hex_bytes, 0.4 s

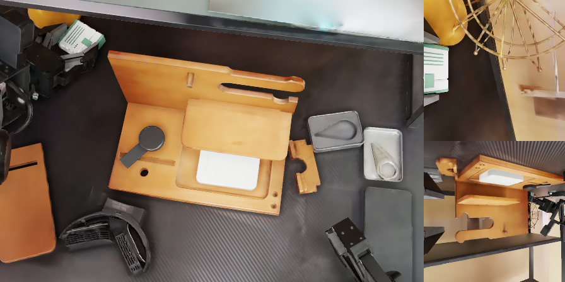R 180 733 104, -49 0 87, 0 -100 0, 34. L -231 811 446, 49 45 75, 84 0 -55, 61. Camera 834, 0 95 31, 100 0 0

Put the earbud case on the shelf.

800800800800800800AB68528086FF7F87FA7ED9A5
